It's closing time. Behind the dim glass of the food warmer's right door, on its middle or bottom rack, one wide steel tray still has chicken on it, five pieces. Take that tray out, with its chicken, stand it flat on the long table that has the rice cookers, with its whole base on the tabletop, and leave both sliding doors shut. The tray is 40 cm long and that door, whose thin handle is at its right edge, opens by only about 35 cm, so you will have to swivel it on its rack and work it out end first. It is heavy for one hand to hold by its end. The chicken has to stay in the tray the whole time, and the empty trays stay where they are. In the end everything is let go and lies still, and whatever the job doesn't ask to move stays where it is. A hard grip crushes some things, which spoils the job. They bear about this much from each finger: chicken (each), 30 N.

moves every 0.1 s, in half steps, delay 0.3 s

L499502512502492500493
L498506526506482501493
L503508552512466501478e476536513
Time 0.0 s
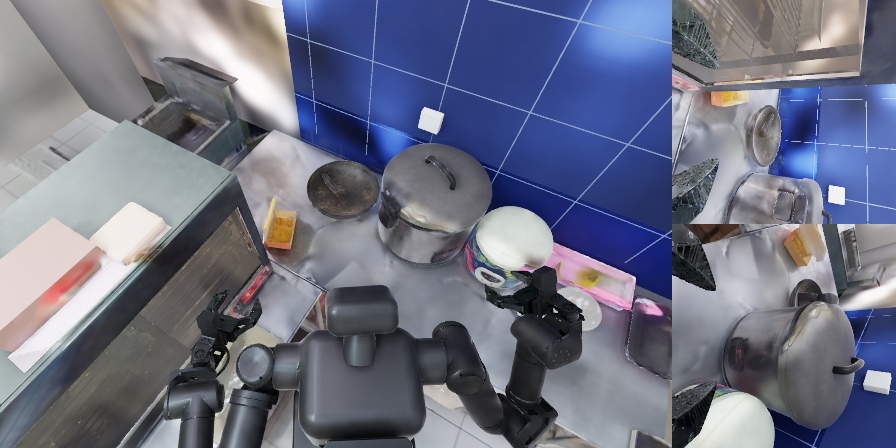C557 R617753366466557575591499542095e609767270 L427758361525528593597499474095e433721219

L503512571516452502481e455568530
L521516582517450498468
L521514590519446497476
L521508596523446500467e474700636
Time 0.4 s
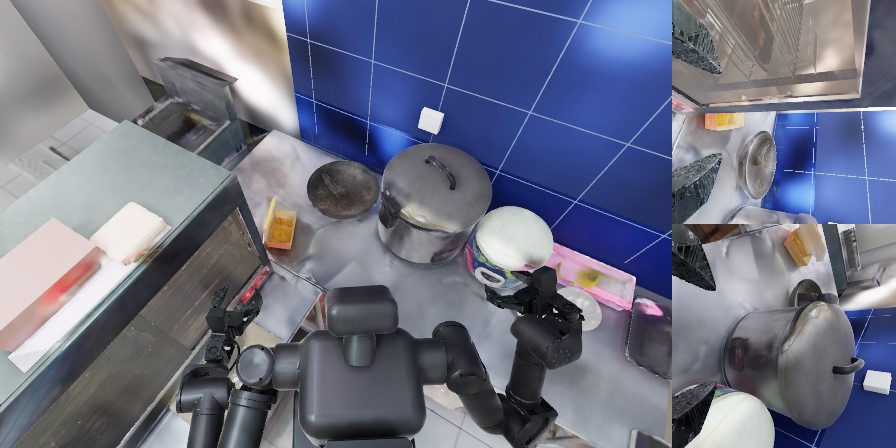C557 R617753366466557575591499542095e609767270 L423761370498522597600505500078e430731224

L523508599523448500476e506692666
L523512597520450501469
L520508594521450499478
L519506573517466498479
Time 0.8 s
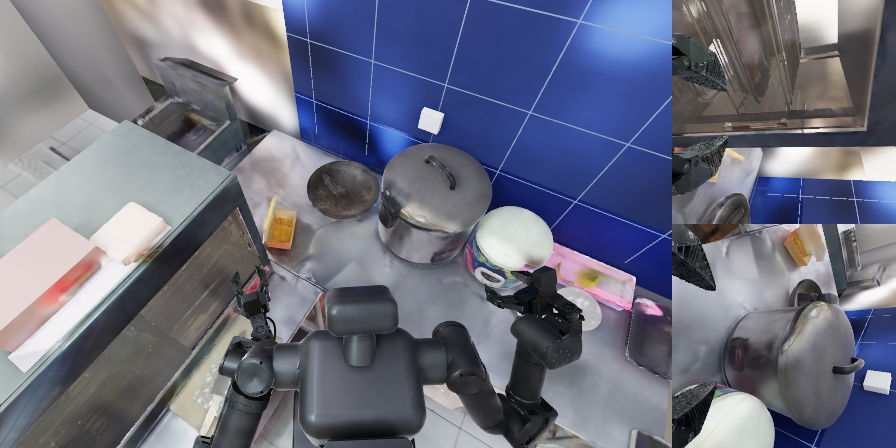C557 R617753366466557575591499542095e609767270 L422765386457510590590506543043e428761244

L517504554511478499488e522540600
L504500526506488501493e495514554
L506494516
L503498503
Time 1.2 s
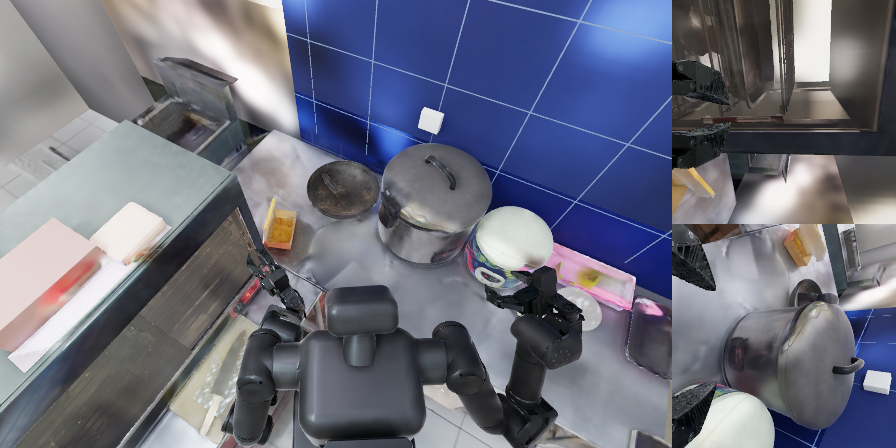C557 R617753366466557575591499542095e609767270 L423768398433501574574500567018e437781269

hold
hold
hold
hold
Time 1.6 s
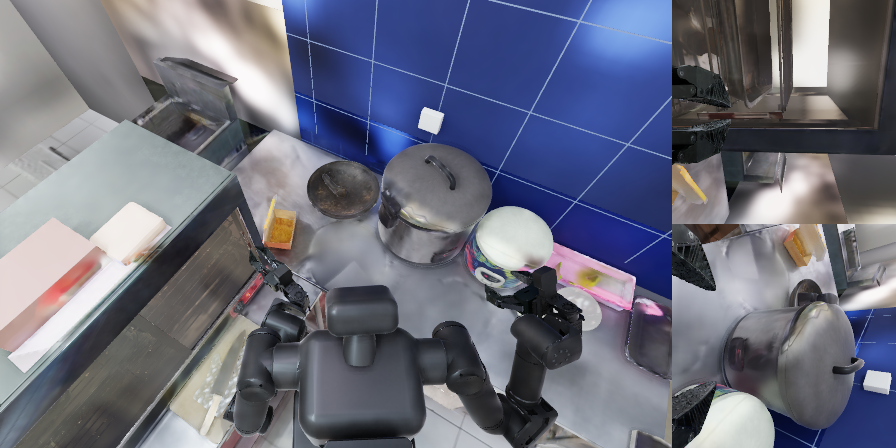C557 R617753366466557575591499542095e609767270 L424767400432500574574500568015e437783274

L494500507
L488500516
L477500525
L472498530e469498533
L475498527e463496532
L478492523
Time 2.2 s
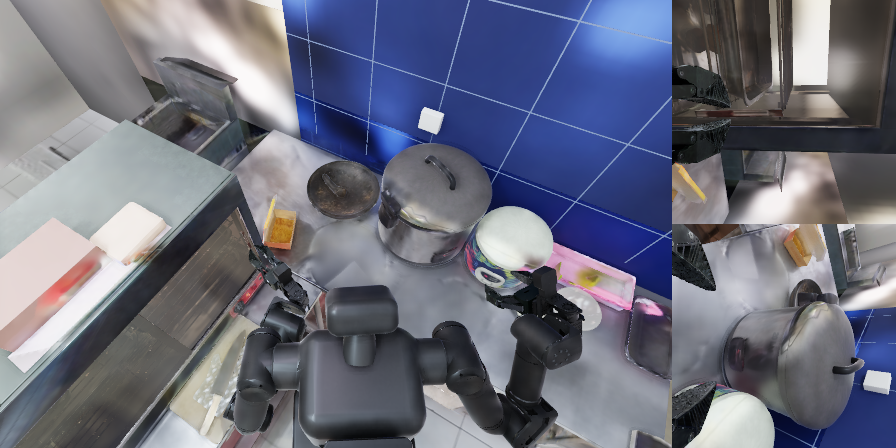C557 R617753366466557575591499542095e609767270 L422767403433500574574500567015e435783276

L489498512500500500485
L493498502500500500485
L500500502500500500490
L500500502500500500490e483496508
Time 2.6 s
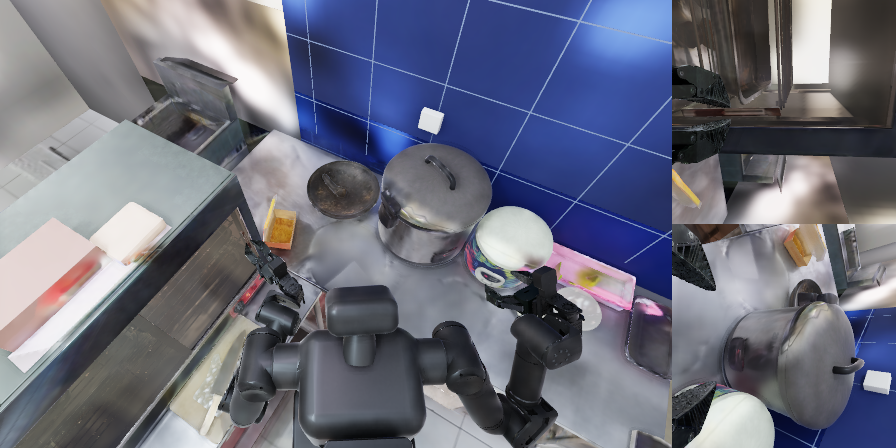C557 R617753366466557575591499542095e609767270 L419767407433500574574500567011e432782280

L491500487500500500490e475490492
L482500475
L465500444
L450500421
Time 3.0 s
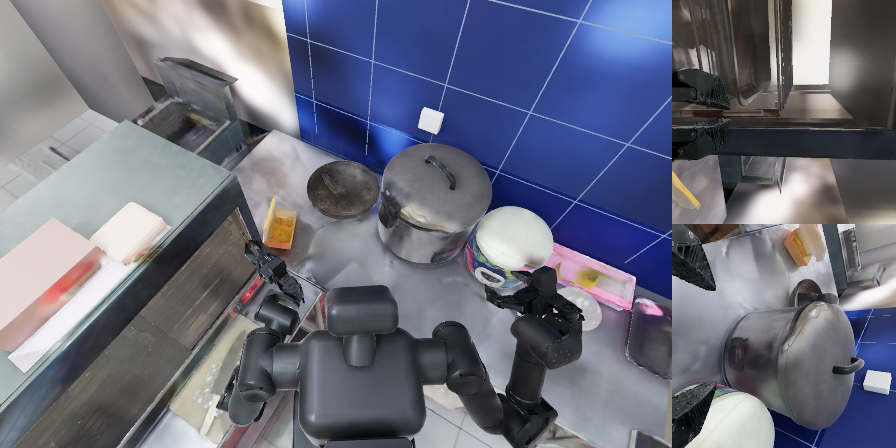C557 R617753366466557575591499542095e609767270 L418767407433500574574500567011e429781278

L432502392
L422502375
L415502363
L413502361e505376349
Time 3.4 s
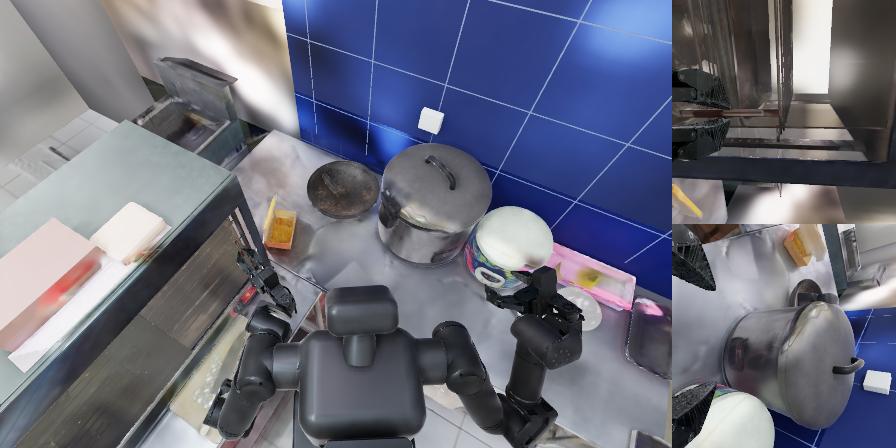C557 R617753366466557575591499542095e609767270 L412767396433500575575499567011e424775267

L412502358e527366360
L409504355496496501490
L410504358495496503490
L411502360495496503490
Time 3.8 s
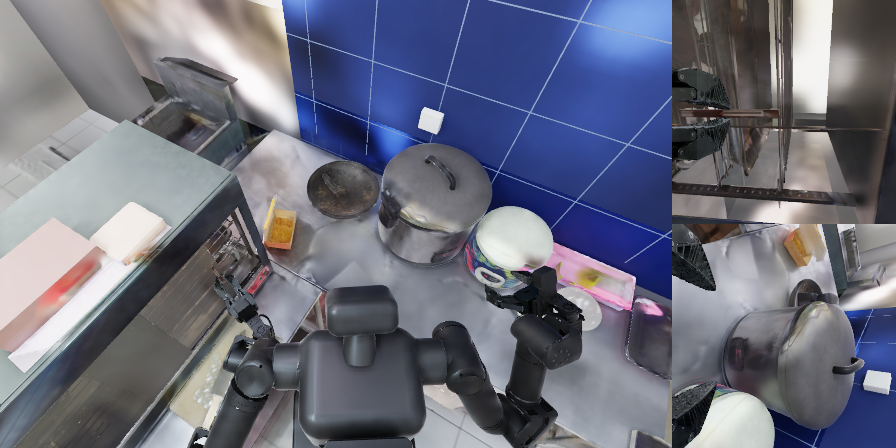C557 R617753366466557575591499542095e609767270 L395767369434499575575498566011e422752238

L424502378495496503490
L435502397495496503490
L455502427e491440494
L466502448e479454501
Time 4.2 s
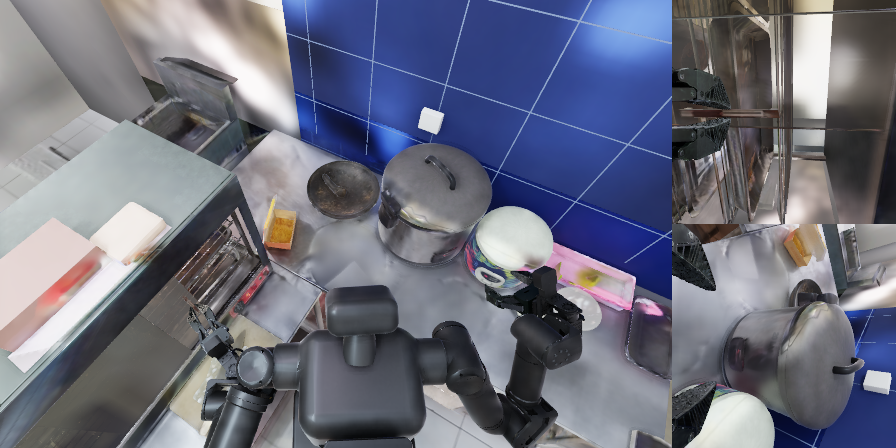C557 R617753366466557575591499542095e609767270 L379767344434500575575498566011e427729223

L484504475
L492502490
L497502497
L497502497
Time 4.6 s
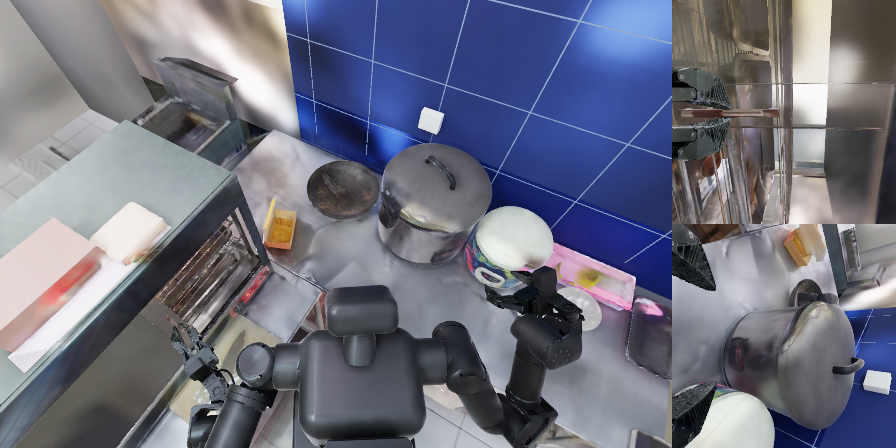C557 R617753366466557575591499542095e609767270 L373767333433500574574499567011e427719221

L497502497
L497502497
L497502497
L497502497
L497502497
L497502497500498500514
hold
L510502484
L525498475502500500496e503480497
L546512497506500518500e514546501
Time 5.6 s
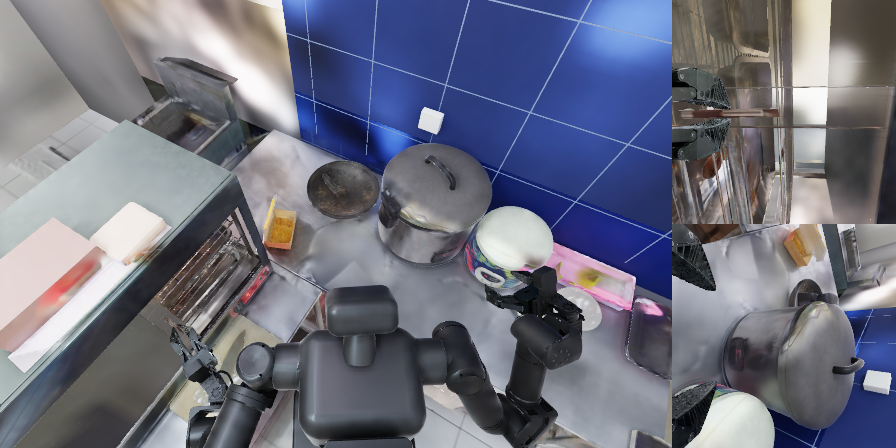C557 R617753366466557575591499542095e609767270 L372767333433500574574500567018e427719221

L563526528510502535500
L564536566519500546506
L558540589521500555508
L555542609510498558512e500662591
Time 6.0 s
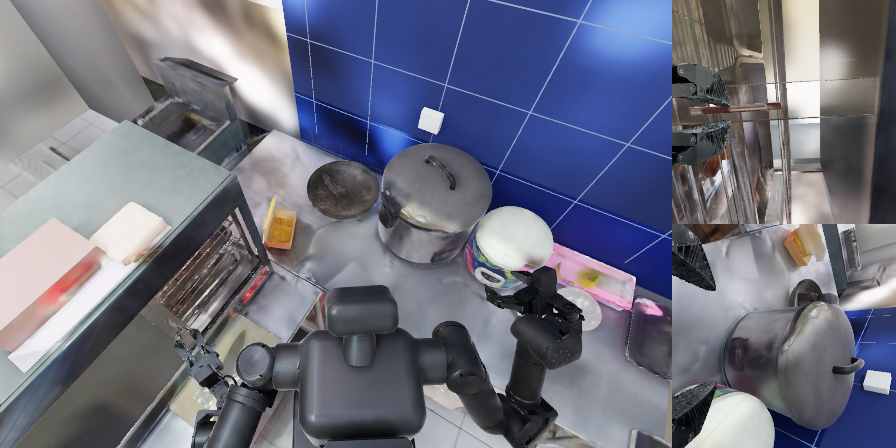C557 R617753366466557575591499542095e609767270 L381769332434488575574510567016e430728223

L554544613500496558508e479620594
L554538613481496551507
L544540604465490543500
L540530588458486537500e503522521
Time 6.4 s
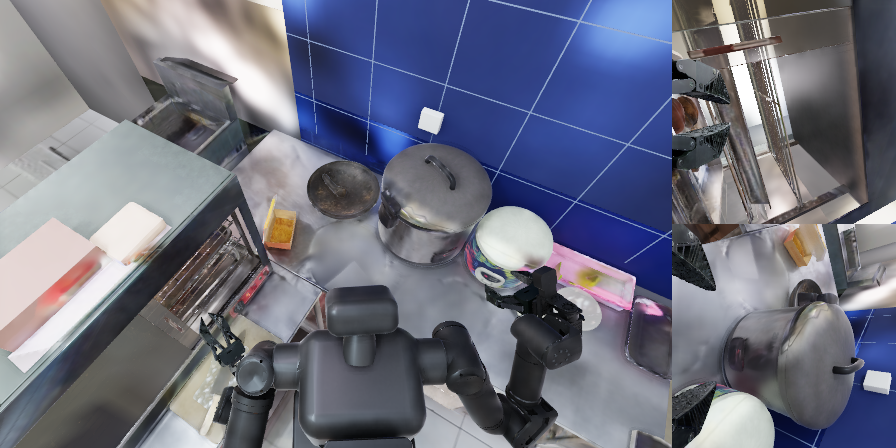C557 R617753366466557575591499542095e609767270 L393777351446459573564537568027e435756234

L537526582454484534500e495518521
L541522583451488529500
L537522582449488524500
L531516572447490513500e488528538
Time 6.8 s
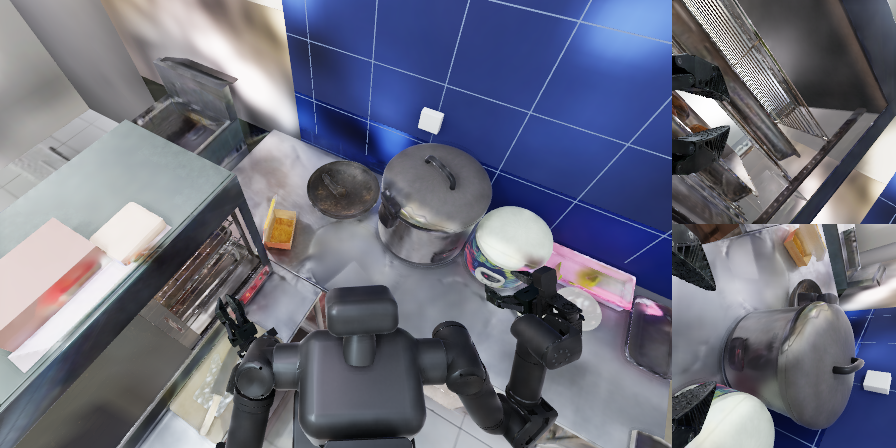C557 R617753366466557575591499542095e609767270 L399787369449468580541573555030e436766242

L527510566445492505500e466528551
L527498558444500494500
L521494549447500482500
L516486541452502480500
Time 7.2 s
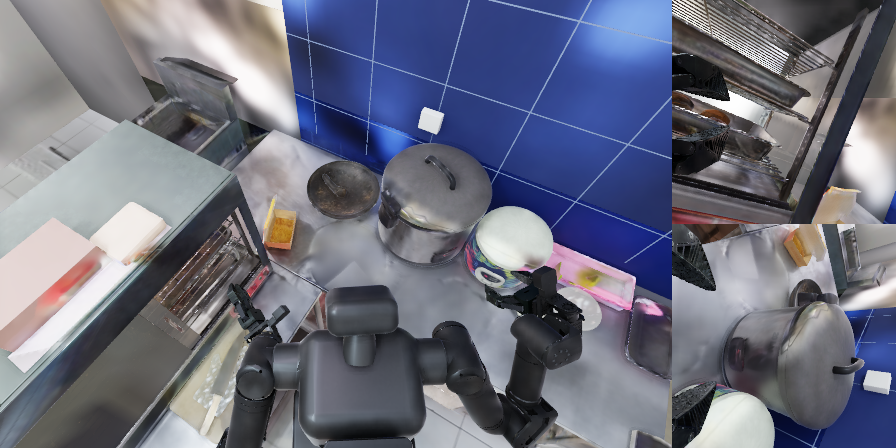C557 R617753366466557575591499542095e609767270 L403795383445498583526594520030e433770250

L516484541456502479500
L514482534468502486500
L511482530478502490500
L509486521491502496500e512514526
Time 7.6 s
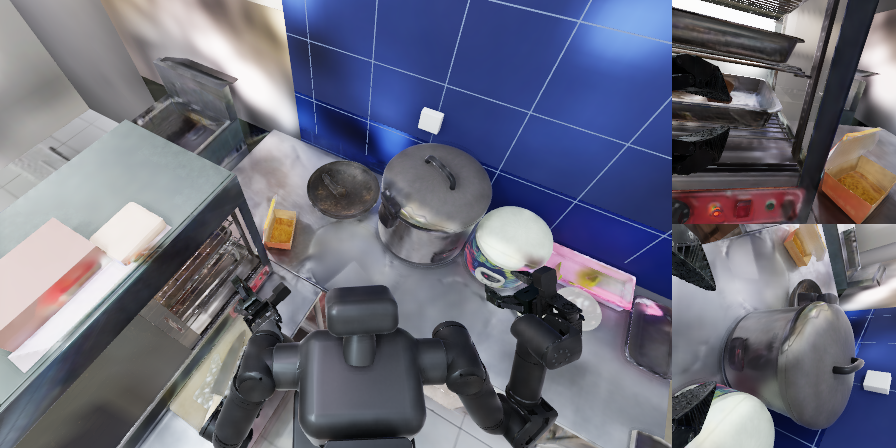C557 R617753366466557575591499542095e609767270 L404797388446534577537592486030e424774263

L505490512e532516489
L500504498
hold
L504500501
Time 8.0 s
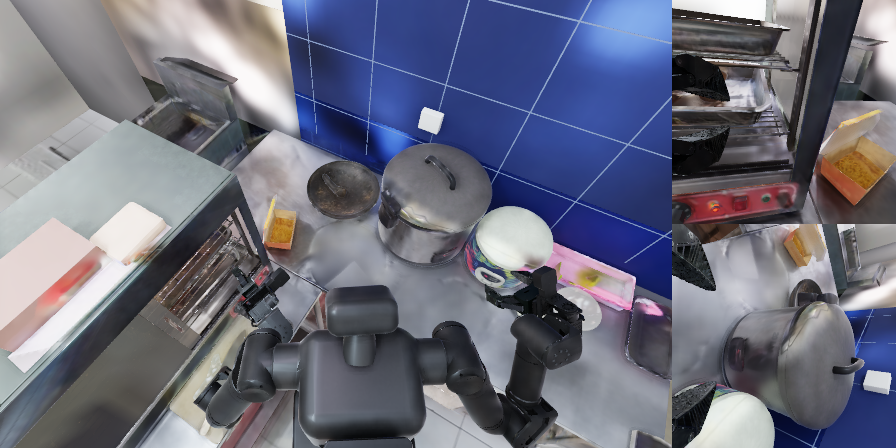C557 R617753366466557575591499542095e609767270 L406795392448547572542587474030e417776278

L504500501
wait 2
L496502499497502495500
L490502499496502491500
L472496497491502485506e497494487
L462496495486502480506e493492488
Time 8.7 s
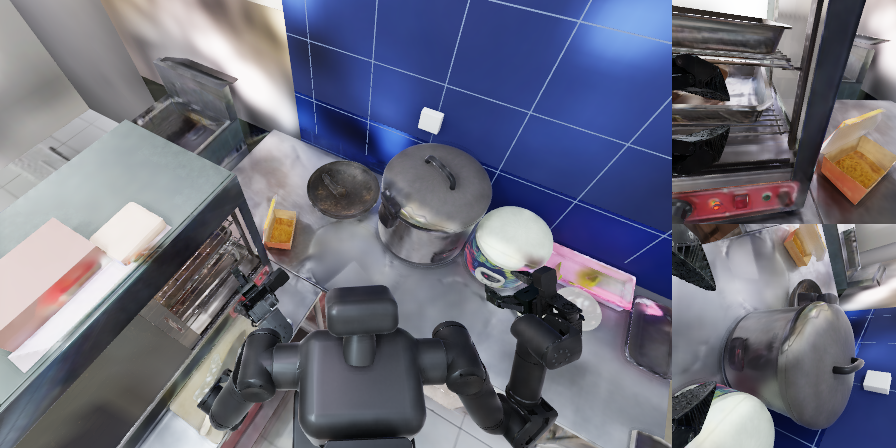C557 R617753366466557575591499542095e609767270 L406795392449548571543586473030e419776276

L451500500489500479506
L450504510490500481500
L456514520494500490500
L463520532
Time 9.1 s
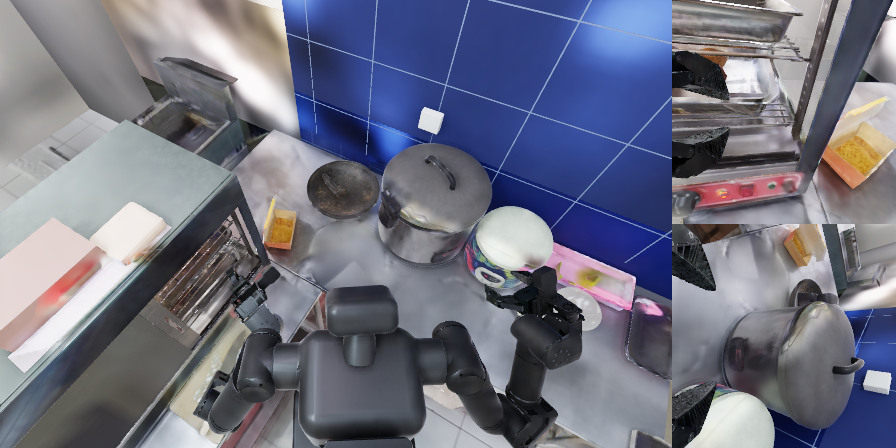C557 R617753366466557575591499542095e609767270 L401798392459562568555576464035e417775275

L473526532
L478526531
L483522527
L486518521
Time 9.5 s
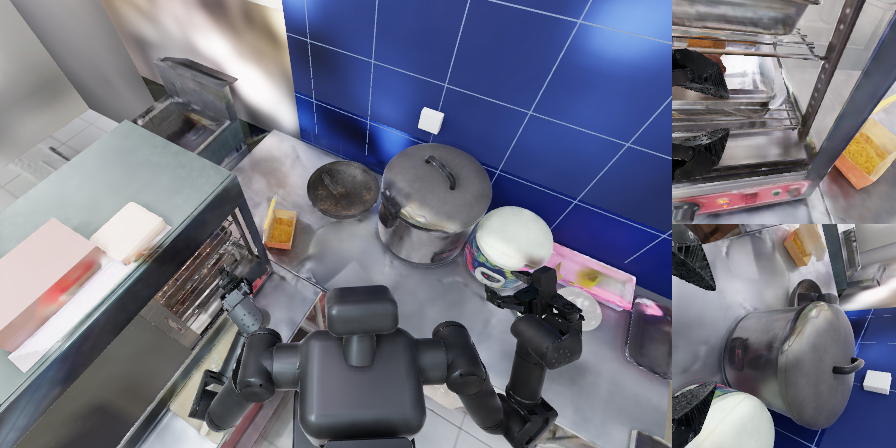C557 R617753366466557575591499542095e609767270 L394802396463565566558572461037e415774277

L493508513500498500463
L497500505500498500463
L499496504502500500472
L502504500500500500481
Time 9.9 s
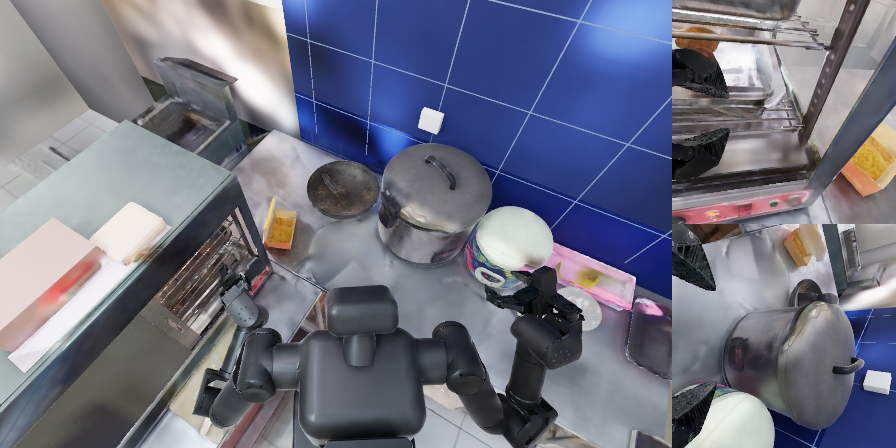C557 R617753366466557575591499542095e609767270 L392806400462565566558572462033e416775279

L502504500498500500481
L502504499498500500481
L502504499
L502504500
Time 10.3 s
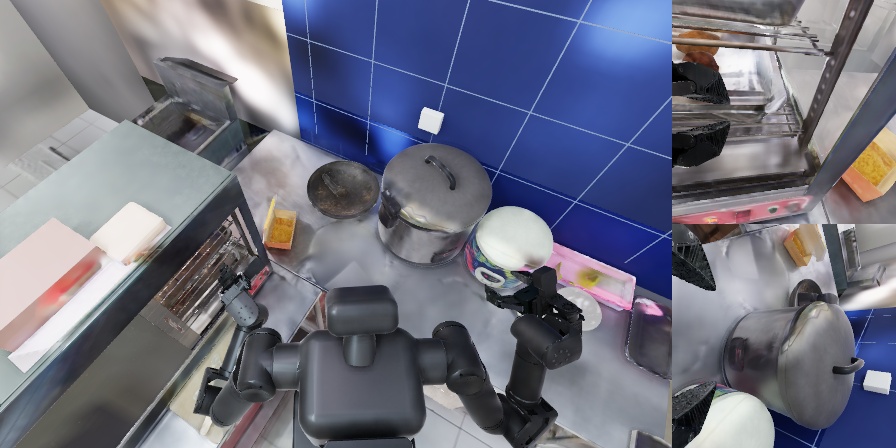C557 R617753366466557575591499542095e609767270 L392805401461565566558573463020e416776280

L502504500
L502504500
L504502491497504495490
L507502481496506493490
L509500463491510487490
Re507486481 L510500451489512485490
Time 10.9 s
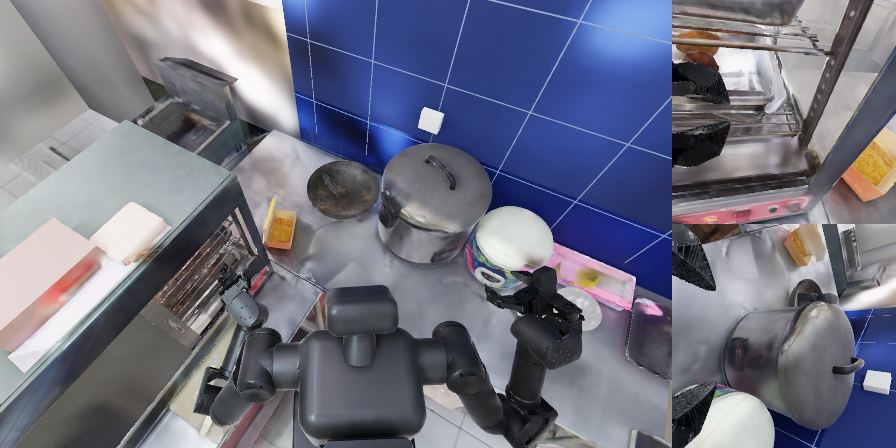C557 R617753366466557575591499542095e609767269 L392805401463565566558572462020e416775279

R488504505503494497500e502488476 L510498435489516487483
R480510507502488490500 L511498422488520489485
R449520522508474484491 L509500414491522494486
R426526533514464477491 L505498413494520499487
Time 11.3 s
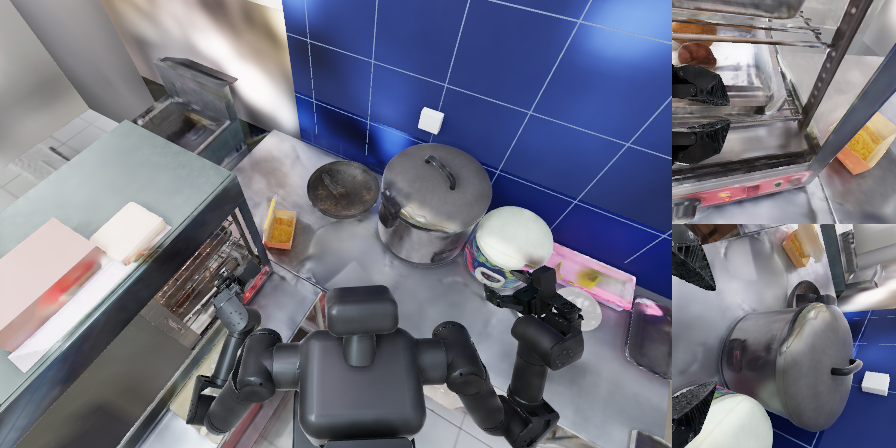C557 R616753366466557575590497543095e609767268 L395805392476572565561563452015e414771270

R410532537517458475485 L498498411498520501487
R406534538517456475489e489494477 L493498412498520501487
R401536539517456475485e505486479 L484498409499520504490
R401538535515454475489 L479498410499520504490
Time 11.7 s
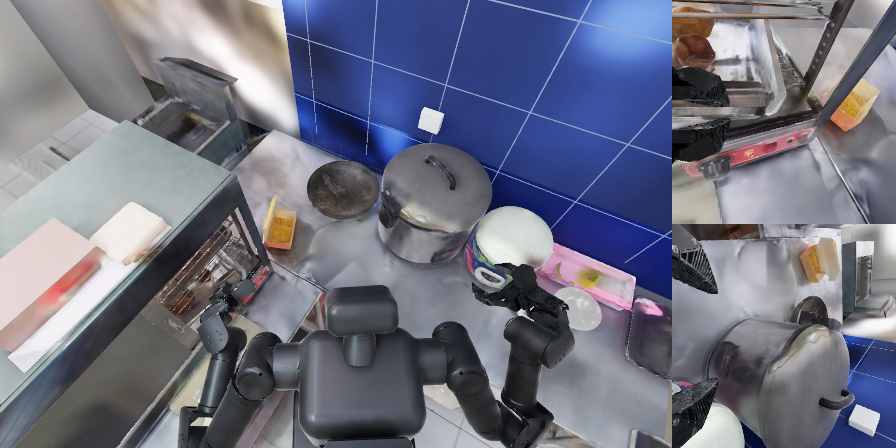C557 R604758372459557571576478562086e606768265 L400805377491576565554558439013e416762252

R394536529517454475485 L476498416499526504490
R390534526517454473489 L474498421499532506490e489414452
R378534517518452476486 L477498434499536506490e470422472
R370534509518452478490 L484500442497540503490
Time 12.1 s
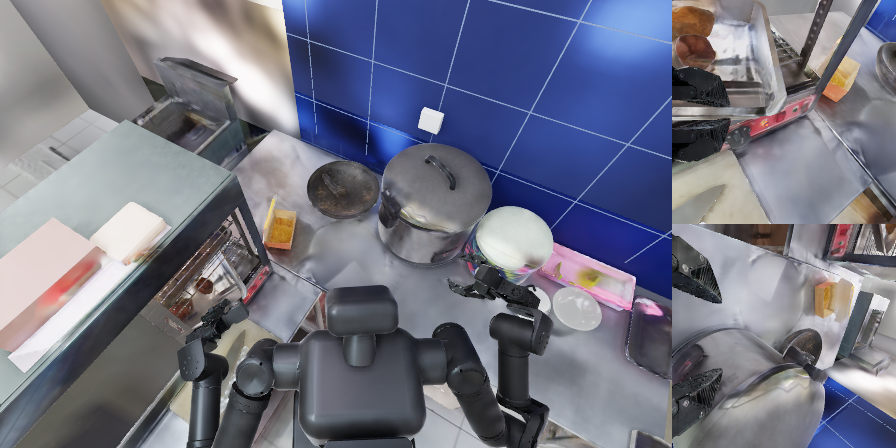C557 R585764379449558563546457577070e607766264 L400805360504575566542558430013e421750236

R367534497517454480490 L489498454500542502490
R362530490517454482494 L492500457500542502490
R359526479518456484493 L498500460500540502490
R358522473518458486495 L503498462500540502490
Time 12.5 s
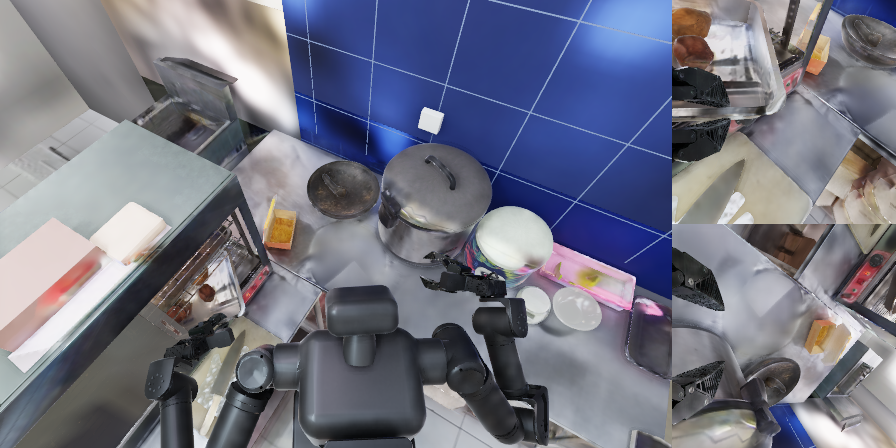C557 R562772382442562553511441580056e614763269 L398805348521576562520559422013e415738232

R358520464515460489493 L519498457500542502490
R361518463515462489495e506516576 L532498454500542502490
R361518463515464489493e483532582 L549498453500536502490
R356514464515462491495 L561498455500530500490
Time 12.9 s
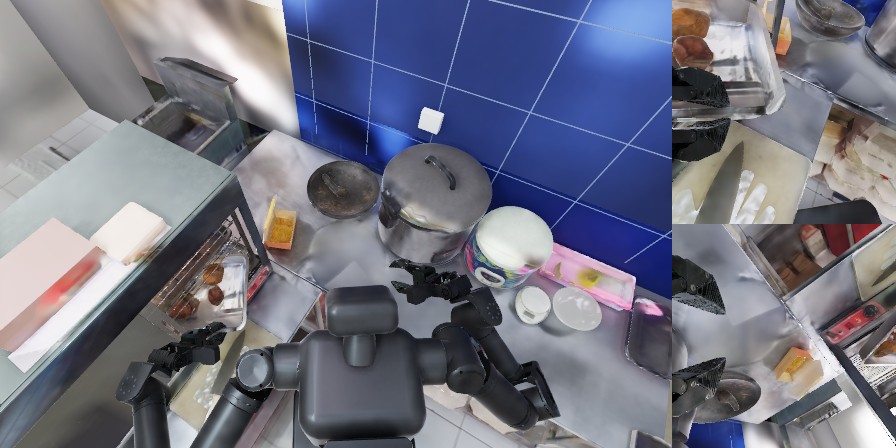C557 R536779377437565544480432571050e619762279 L400805340538576553496559419013e408732235

R356512464517462492493 L570496460500520500490
R358514466517462492495 L577494464500514498490
R355514461514462493493 L580494469502508499490
R356514466514462493495 L579494472502506499490
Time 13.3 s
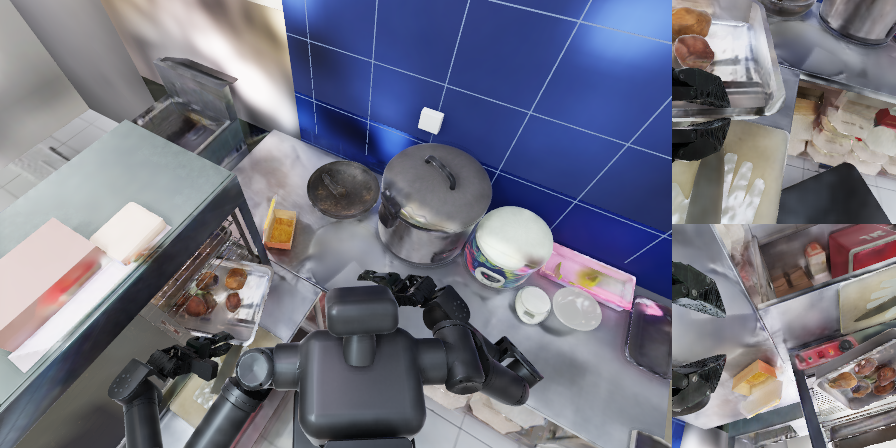C557 R510785371436568536456429555043e614768295 L411805331547577544478558421012e407730235

R364512466514464493494 L571492481
R372510468512466493495 L559492486
R402504473507474496500 L543492492
R430500482506482500500 L534492494
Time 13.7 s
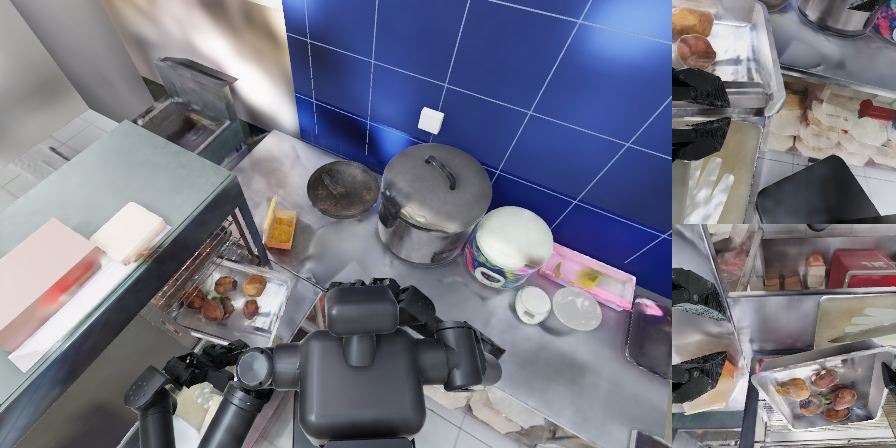C557 R485791364435571527437430534036e599776309 L425805324549577542476558422012e415730229

R463496491501492502500 L521494499e505490495
R482496491 L512494503e496490499
R491494494 L507494506
R493494494 L505494505
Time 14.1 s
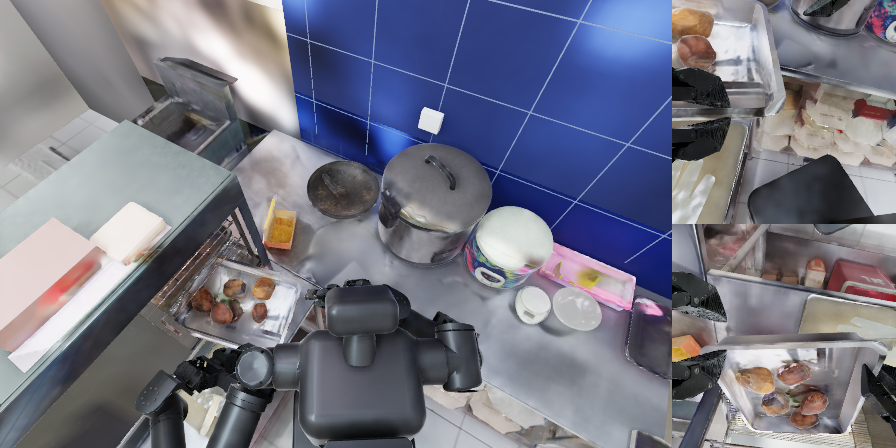C557 R472793361436573523430432522033e588779317 L431805322549577542476558422012e420729226

R493494494 L505494505
R493496496 L505494505
R495496497 L505494505
L505494503
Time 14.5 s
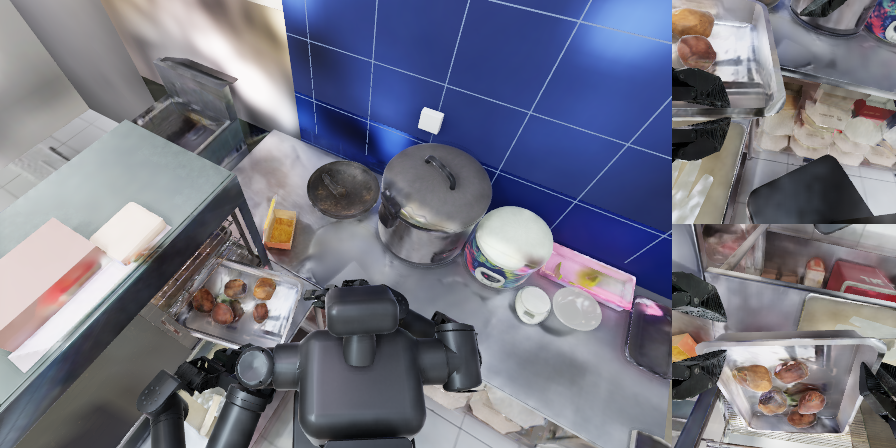C557 R471792361435573522431432522033e587779317 L431805322549577542476558422012e420728226

L503496503
L501498502
hold
hold
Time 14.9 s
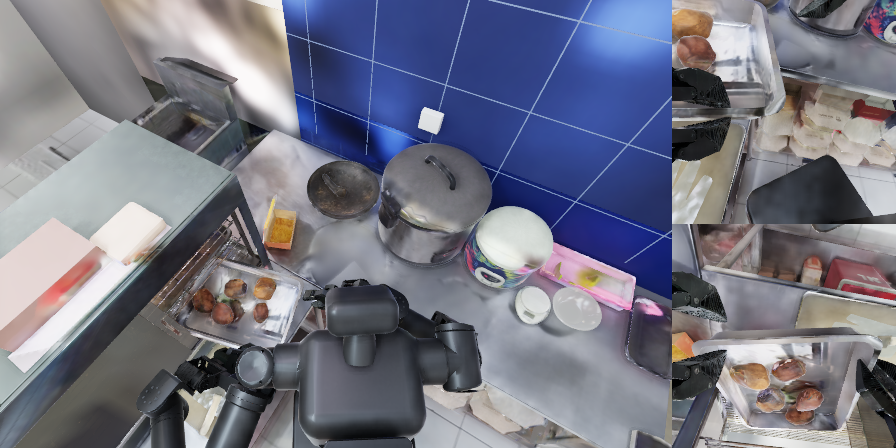C557 R471792361434572522431431522033e587779317 L431804322549576542476558422012e420728226

R491504502499498496500
R484510506497498489500
R470518513495496480500
R459524516493494478500
R455530515496496484500e455482557
R459536514500498494500e477482544
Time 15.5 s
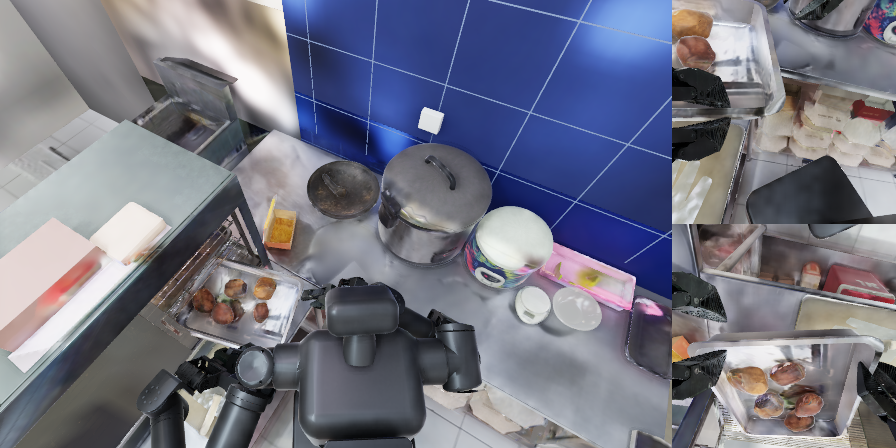C557 R469795361440578518426437524033e582778321 L431804322549576542476558423012e420728226

R470542511
R475542508
R480536505
R484532504e498492516
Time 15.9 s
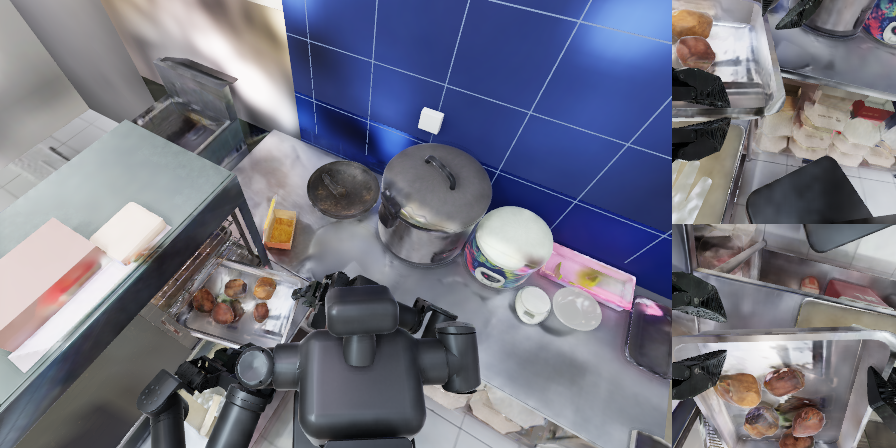C557 R461801364445582516422443524033e574776328 L431804322549576542476558423012e420728226

R493518502500500498467e505488522
R501508502501500496467
R503502503502498499476
R500498502502500500486
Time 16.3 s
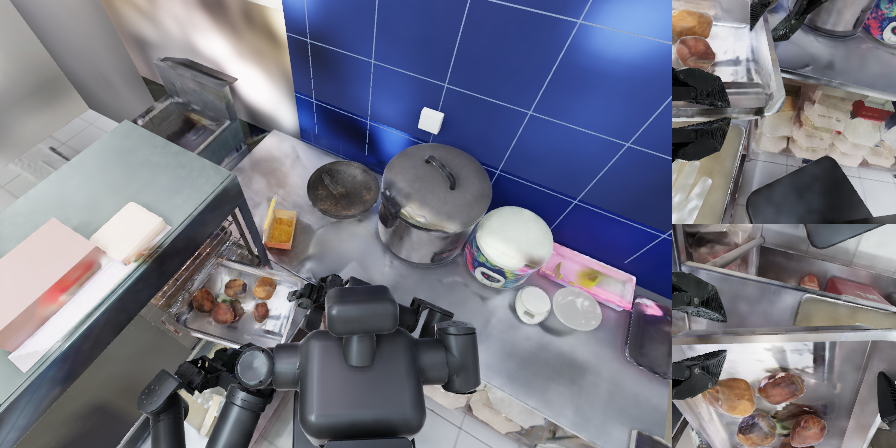C557 R457807365445582515422443524029e573776330 L431804322549576542476559423012e420728226

R500498502502500500486
R500498502502500500486
hold
hold
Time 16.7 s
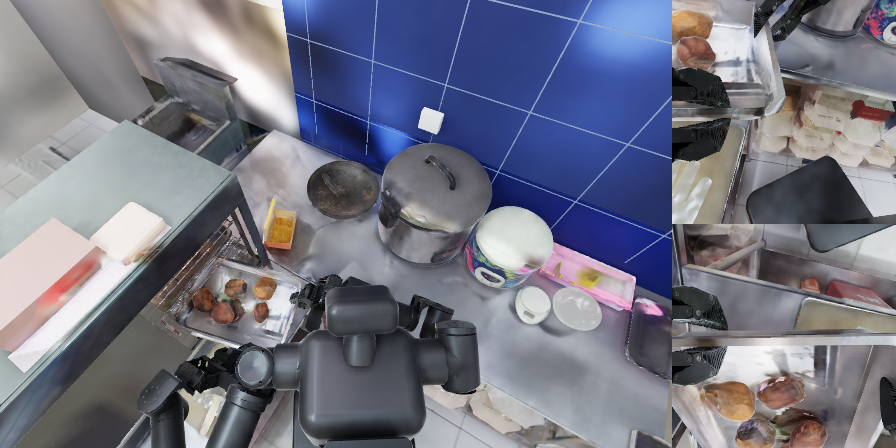C557 R458808365446583515421444524015e573775331 L431804322549576542476559423012e420728226

L500500500500500500522
L500500500500500500522
L491488494500500502519
R496496499 L478482480497502503508
R496496499 L450472479497498505500
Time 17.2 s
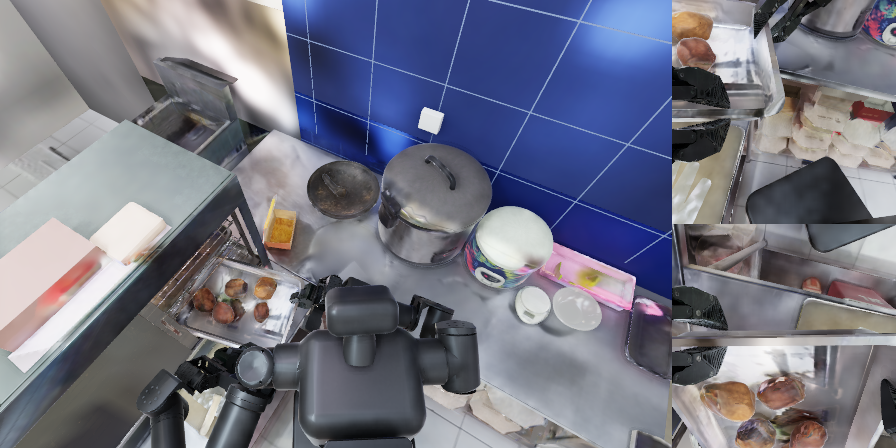C557 R458809365446583516421444524015e573775331 L432803324550575544477560424025e420727226

R498496500 L424474481496494509500
R498496500 L391492499497490514500
R498496500 L368508518498486518500
R498496500 L361514529499484518500
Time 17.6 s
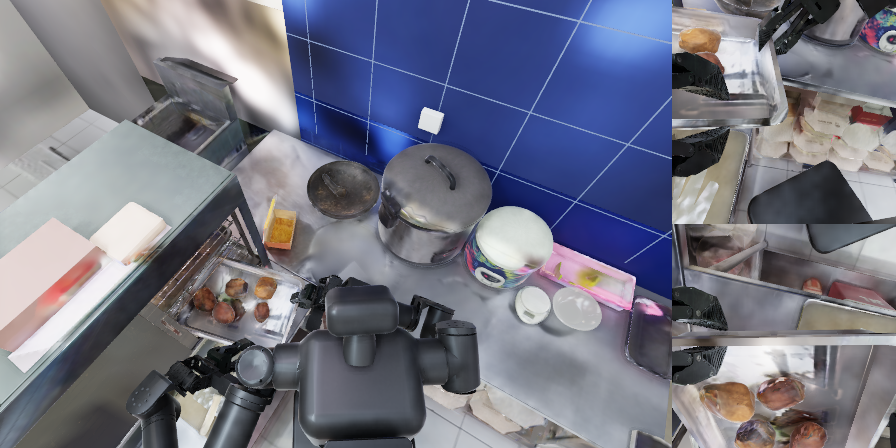C557 R458809365446583516421444524015e573775331 L425796322549575545476561424032e417724227

L367512530499484518500
L398520528499488514500
L430528526499490510500
L470540521499494506500
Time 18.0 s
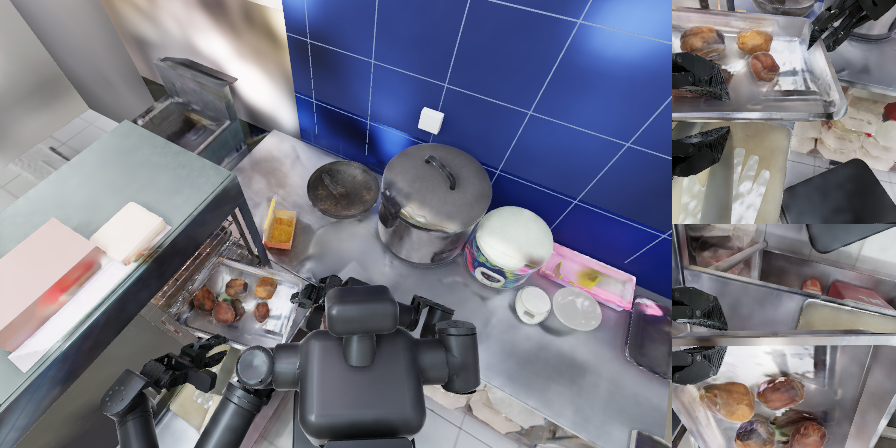C557 R458809365446583516421444524015e573775331 L400797328536579549477558422032e411724231

L497548520
L511544515
L510538511
L503524503498500501467
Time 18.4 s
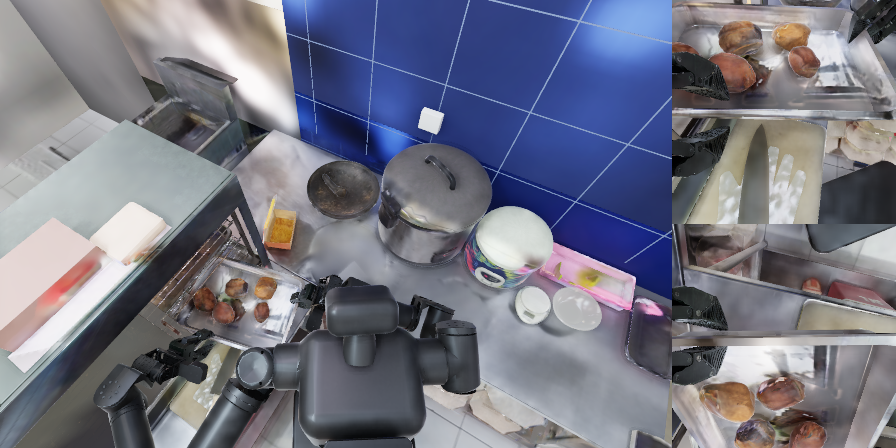C557 R458809365446583516421444524015e573775331 L392802333530581551478558422032e407728234

L500514498498500501467
L497508495498500501476
L496508493498500501487e496492501
L496508493498500501487
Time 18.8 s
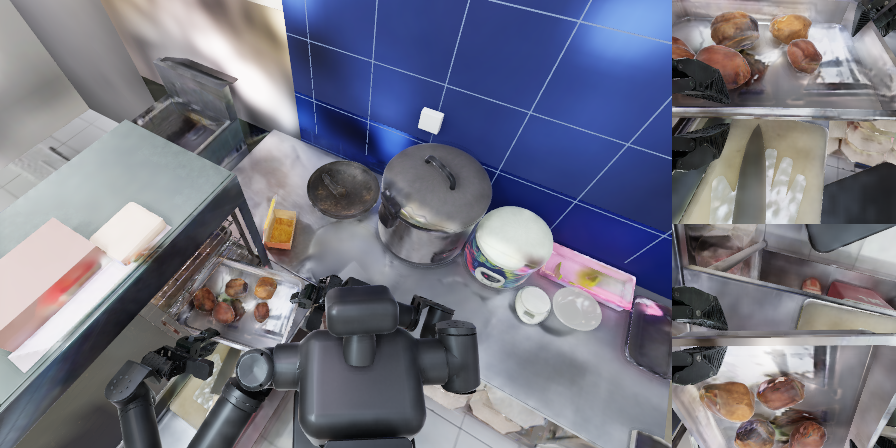C557 R458808365446583516421444523015e573775331 L394807336530580551477558422014e407731236

L498508493496498501487
L498508493
L498508493
L498508493
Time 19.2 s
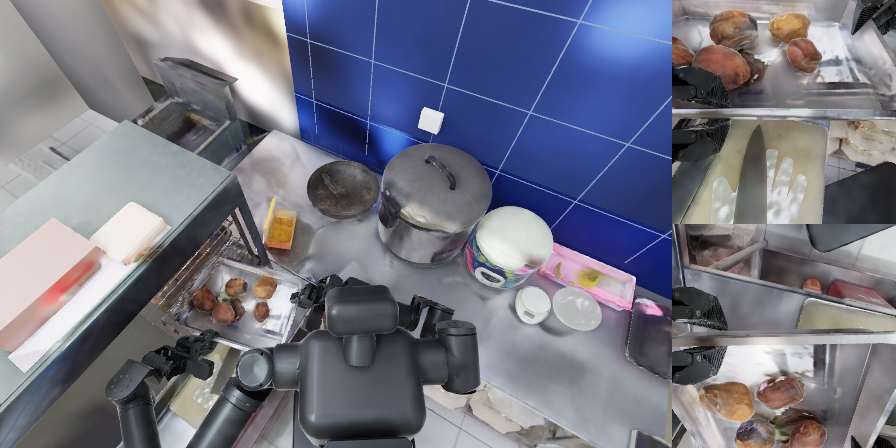C557 R458808365446583516421444523015e573775331 L394807336530580551477558422014e406731236

L498508493
R510498501 L508504494
R518494501496500499490 L517500492496500499490
R540490498 L537494491
R552486499496500499490 L550490490494500499490
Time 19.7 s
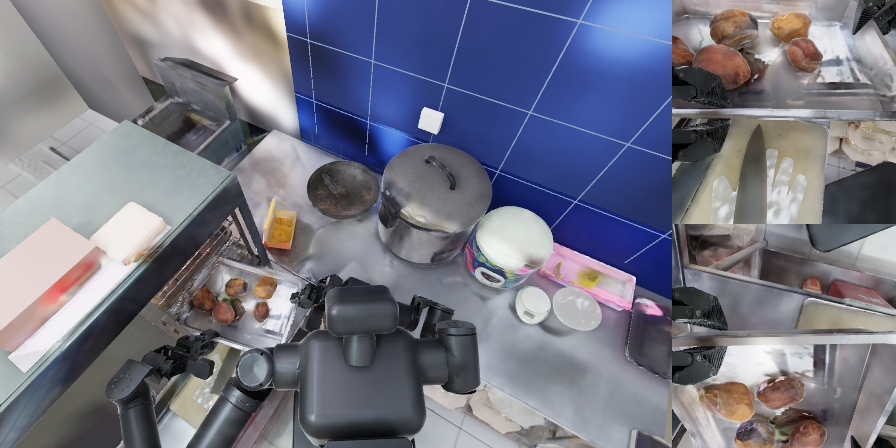C557 R458808365446583516421444523015e575775331 L394807336529581551477557421014e407730235

R575492490e570490493 L570494485
R586496485500504498490e585490480 L582496484498504500490
R603504476 L596502479
R612508474500506498490 L605504477
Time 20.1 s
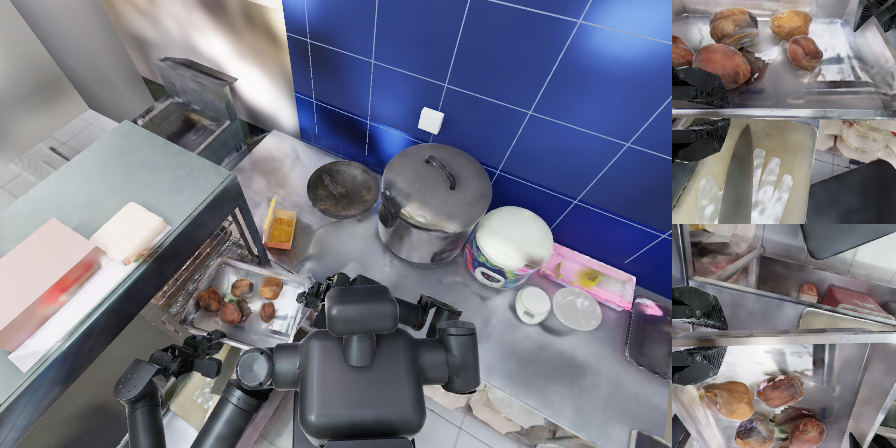C557 R466806364446583513420445525015e581774330 L401805334530582548478555420013e410729233

R617514478 L613508477
R616518482499502498490 L613510479e566486467
R621516502499498498490 L619508493e554484474
R624514517 L625506505499498496490
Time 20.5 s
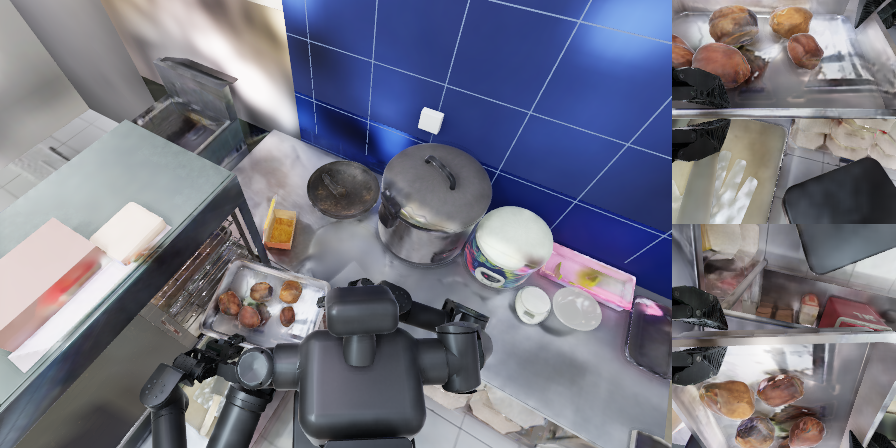C557 R487806358447583515421445526016e602769323 L423807330530583547476555420012e423730225

R613526549e577436474 L609516544501500494490
R597540572501508494490 L588528576501504494490e457572539
R583548587499512496490 L571532602505508497490e425596570
R577552585499512496490 L567534603505512497490
